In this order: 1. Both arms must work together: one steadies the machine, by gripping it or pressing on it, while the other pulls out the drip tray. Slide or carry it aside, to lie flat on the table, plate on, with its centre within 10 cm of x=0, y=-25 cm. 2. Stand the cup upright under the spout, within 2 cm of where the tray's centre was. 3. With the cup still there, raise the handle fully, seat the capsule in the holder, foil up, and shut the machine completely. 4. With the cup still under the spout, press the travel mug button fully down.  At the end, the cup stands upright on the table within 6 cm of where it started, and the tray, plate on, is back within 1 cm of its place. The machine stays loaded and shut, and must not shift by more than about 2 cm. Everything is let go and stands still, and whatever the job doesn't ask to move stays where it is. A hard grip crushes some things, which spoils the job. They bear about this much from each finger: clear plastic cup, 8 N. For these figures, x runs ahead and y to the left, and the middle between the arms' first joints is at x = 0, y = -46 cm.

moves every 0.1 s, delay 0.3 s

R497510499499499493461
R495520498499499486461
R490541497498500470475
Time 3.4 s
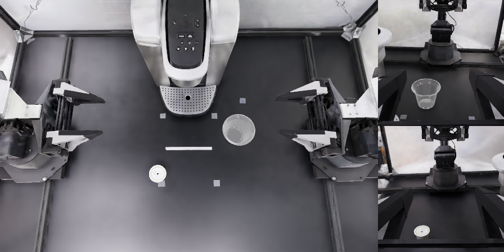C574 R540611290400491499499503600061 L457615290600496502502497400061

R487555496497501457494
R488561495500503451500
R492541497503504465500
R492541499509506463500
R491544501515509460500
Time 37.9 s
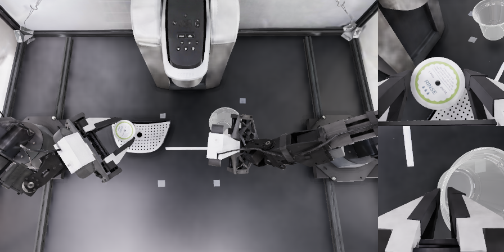C574 R521674295461586534507466594007 L463636291569538561554528421050

R457498527499501503500 L504498497
R468498528499501504500 L505498496
R479498528500501504500 L505498496
R483498527500500504500 L505498496
R487498524500500504500 L504499497
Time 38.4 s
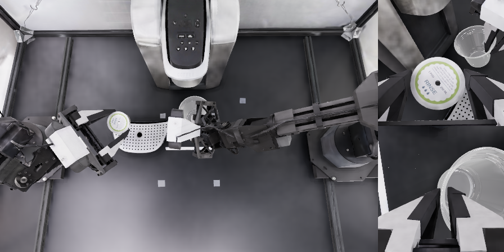C574 R500678306462586534506466594007 L461633294567537564556531423050

R489498521500500504500 L503500497
R493499515 L502500498
R496500512
R497500510
R498499509
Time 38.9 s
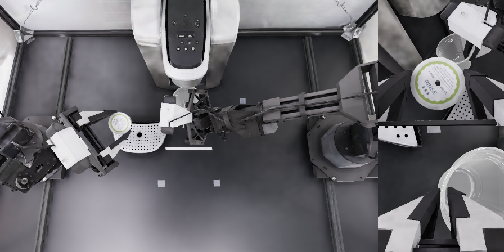C574 R495680315460585534507466594007 L462633293567537564556531423050

R500500509
R501499508
R500498509
R501500508
R501500508
R500498508
R500498508
R501499508
R501499508
R500498508
R501499508
R501499508
R501500508
R502498508
R503496509
R503494509
R504492509
R504493509
R503493508
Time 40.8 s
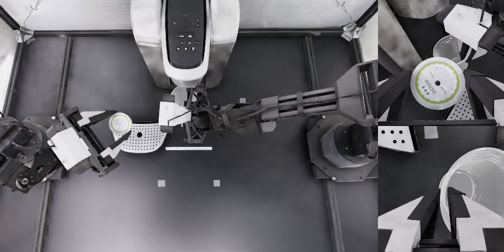C574 R494680315459585534506466594007 L462633293568537564556531423050

R502494507
R502496506
R502497506
R502498506
R502498506
R502498506
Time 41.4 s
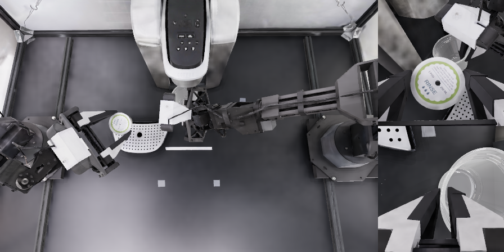C574 R495680316459585534506466594007 L462633293568537564556531423050

R502498506
R502498506
R503498505
R502497505
R502498505
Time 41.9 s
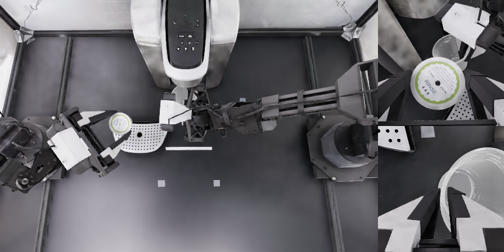C574 R495680316459585534506466594007 L462633293568537564556531423050

R502498504
R501498503
R501498502
hold
hold
hold
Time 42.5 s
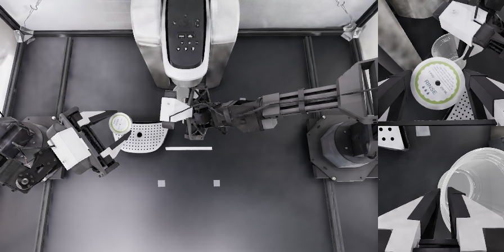C574 R495680318459584534508466594007 L462633293568537564556531423050

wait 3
R499499499
R499499499
hold
R499499499500500500515
R499499499500500500515
R498499498500499500509
R498499499
R499499499
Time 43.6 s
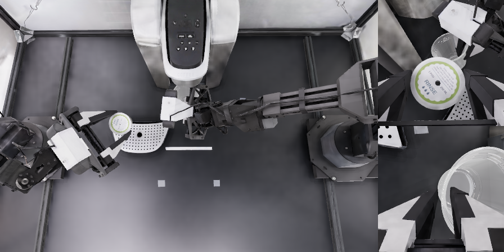C574 R496680318459585534508466594017 L462633293568537564556531423050

R498499499
R498498499
R498499499
R498499499
R498497500502500502500
R498496500504499504500
R499494499508497507500
R500492495511494508500
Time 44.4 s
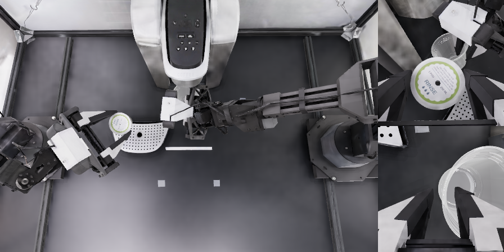C574 R496680318459585534508466594021 L462633293568537564556531423050

R500490492513492510500
R501489491514491510500
R504489484512491508500
R507489478510493506500
R512491470505494502506
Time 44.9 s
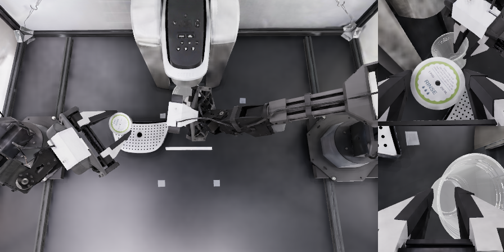C574 R495677318448574543511455589021 L462633293568537564556531423050

R515490465502495500506
R519488469497490496500
R521484474493484493500
R520476481491477498500
R520472486489474503500
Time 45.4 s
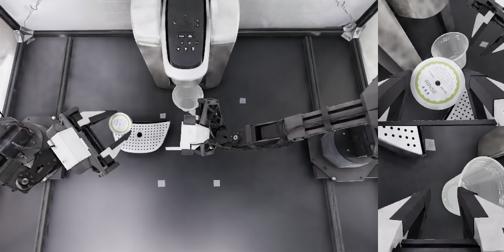C574 R498672307439567543504448586027 L462633293568537564556531423050

R517468491494474511500
R515466493498476517500
R512468495503480518500
R509481499505488513500
R506494500504497508500
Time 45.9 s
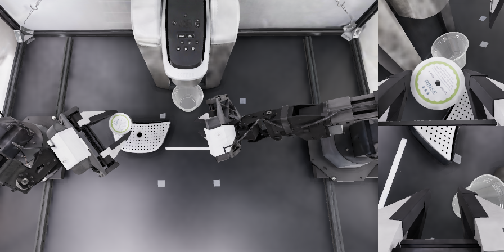C574 R505658299426566512471452583027 L462633293568537564556531423050

R506488502507497514500
R508476504516498522500
R510466507524500527500
R511462510531506525500
R512463509534511521500
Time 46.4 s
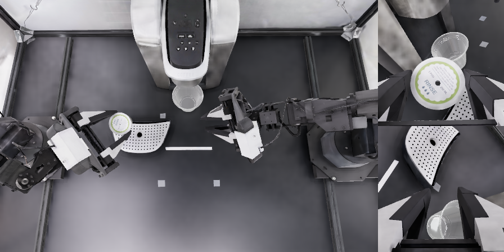C574 R508647297412547502466434567027 L462633293568537564556531423050

R511470509534516513500
R510473511533520507500
R502481515524517502500
R492486519515513500500
R484493521507508499500
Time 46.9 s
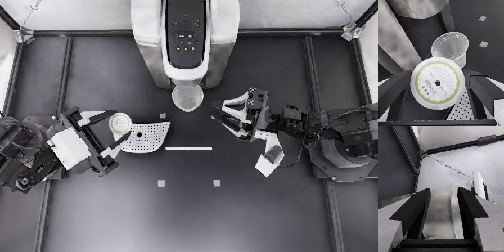C574 R511628301404508526497402519027 L462633293568537564556531423050

R482497522502504499500
R486501515
R491504509
R494505503
R495505501
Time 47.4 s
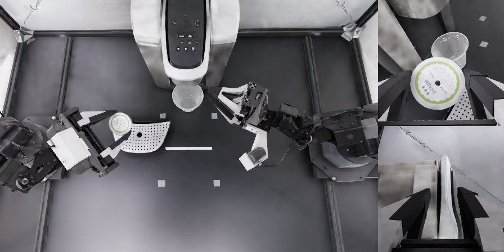C574 R509621309409500540500400500027 L462633293568537564556531423050

R496505501
R496505502
R498503502
R499502501
hold
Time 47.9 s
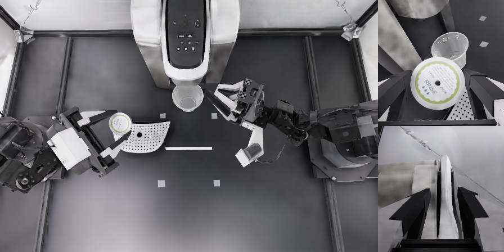C574 R507622310408501540499400500027 L462633293568537564556531423050

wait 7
R499499502
R497500504
R492499508
R490499512
R489499515
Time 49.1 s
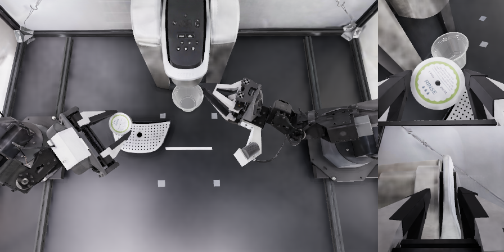C574 R506622310409501540499400500027 L462633293568537564556531423050

R488500514
R491498512499500500500
R493497509497499500500
R496492507493498501500
R499489506490498501500
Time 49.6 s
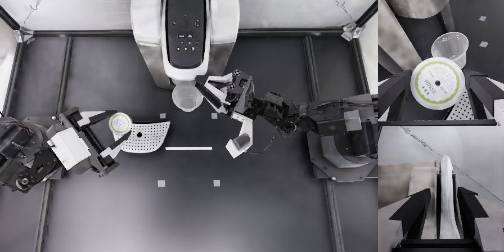C574 R502622315409501540499400501027 L462633293568537564556531423050

R500483504487497501500
R501480505486498501500
R502478507483498501500
R502473509481499503500
R502468514477499503500
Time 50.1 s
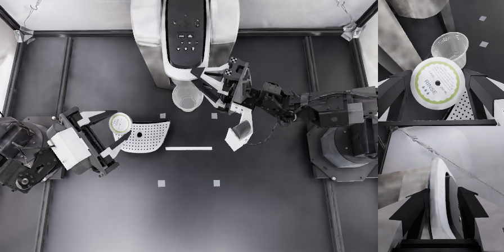C574 R500619316407507537499401515027 L462633293568537564556531423050

R502466518474499503500
R502465524469500502500
R502464529467501501500
R501467535465501500500 L504498501500499499500
R501469538464502500500 L508496503501499499500
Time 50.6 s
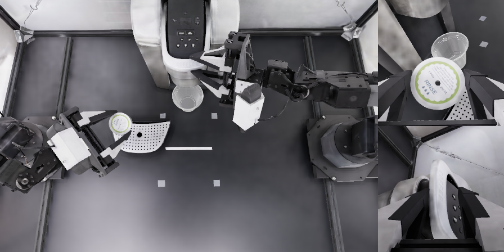C574 R499611319406518528497413549028 L462633293568537564556531423050

R500476542463502499500 L519490506503497498500
R500481543463502499500 L529486510504496498500
R501487544463502498500 L535483513505496497500
R503490544462502498500 L537482514505495497500
R504494544463502497500 L538481514506495497500
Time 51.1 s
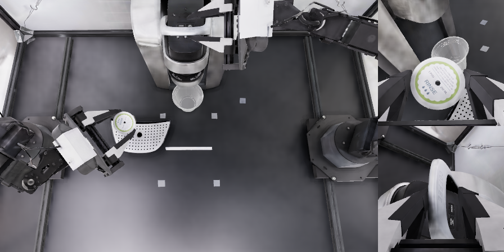C574 R498598331406532513496452587028 L466632294567535565557532424050

R505497544465502497500 L539480514506495497500
R505501539469501498500 L537480514506496497500
R505502534473501498500 L534481514505496496500
R504504527478501498500 L525485511504497497500
R504504522482500499500 L517488509503497498500
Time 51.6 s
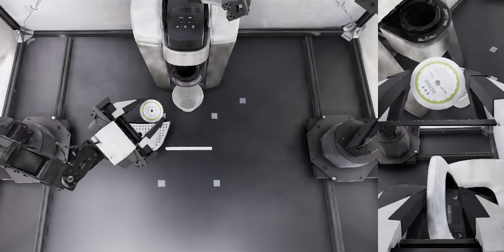C574 R498595348408539495497508600028 L482626299563528573563537431050

R504503517488500500500 L509491505
R504501512492500500500 L504492504
R504499507496500500500 L501493503
R504499505 L500494504
R504498504 L499495503
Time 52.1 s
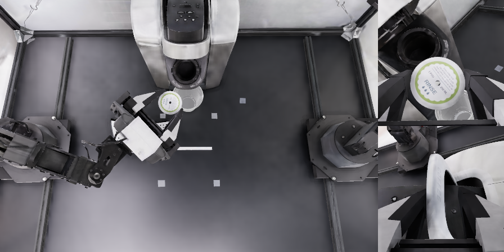C574 R498597357409538483499537593028 L490622302561523576566539435050

R504497503 L500496502
R504497503 L500496501
R504498503 L499497500
R504498504 L499498500
R503498503
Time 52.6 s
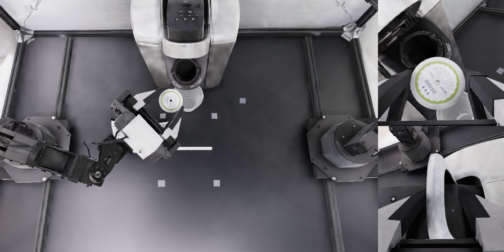C574 R498598358409539482499540592028 L491621303560523577567539436050

R503498503
R503498503
R503499502
R503499503
R502498502
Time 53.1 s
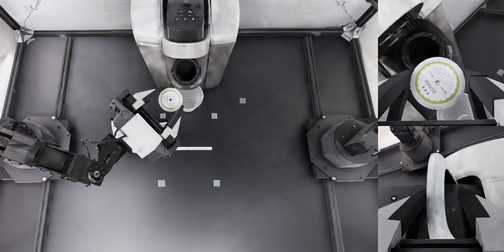C574 R498597358409538482498540592028 L491621303560522577567538436050

R502498502
R502499502
R502500502
R502499502
R502499502
R502499501
R502499502
R501500502
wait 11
R500500501 L502498503502500500500
R500501503498501500500 L505497506504500500500
R501503505495501499500 L511493514509500500500
R500504508493501498500 L516491521513500500500
R500504508494501498500 L517491523513500500500
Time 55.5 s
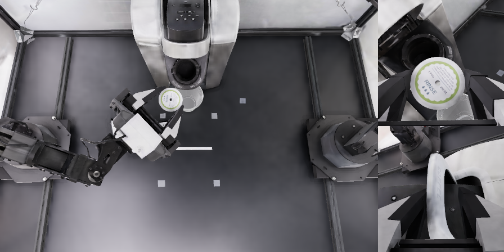C574 R499597358409538482498540592028 L491620303561522576567538436050

R500505509496501499500 L517490522511500500500
R500505509 L514492518507500500500
R500505509 L511495516504499500500
R500505509 L508497511
R500504509 L506498507
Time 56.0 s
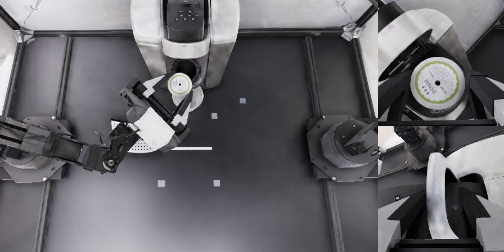C574 R499597358410538479499545589029 L496617311561510579566548442050

R500504509 L504498504
R500504509 L503498503
R500505509 L502499502
R499504508 L502498503
R500504509 L502499503
